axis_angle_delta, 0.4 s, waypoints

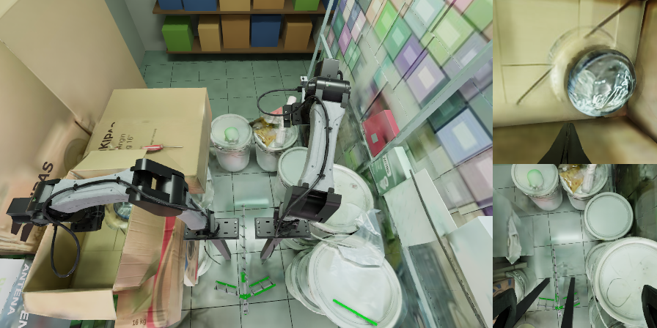R 275 -184 455, 45 -1 -89, 0 -100 1, 98. L 14 473 314, 20 17 -97, 98 5 21, 0. Camera -188 13 994, 49 -2 -87, -2 -100 1

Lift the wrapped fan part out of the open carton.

left position: -2.4 -0.9 -16.3; rotation: -0.55 -0.79 -0.26 16.7
